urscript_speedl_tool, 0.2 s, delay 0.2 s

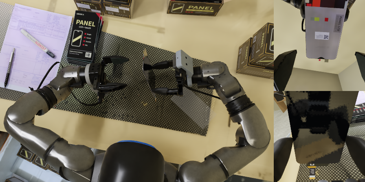R 49 754 157, -97 23 -3, 4 32 95, 72. L -35 736 171, 98 -22 3, 6 38 92, 81. Camera 922, 0 99 16, 100 0 0

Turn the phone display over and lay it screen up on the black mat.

speedl(in_tool([-0.041, 0.042, -0.042, 0.03, -0.66, -0.33]), a=5) # right
rq_move(51) # right
speedl(in_tool([-0.129, 0.060, -0.122, -0.45, -0.25, -0.22]), a=5) # left
rq_move(0) # left
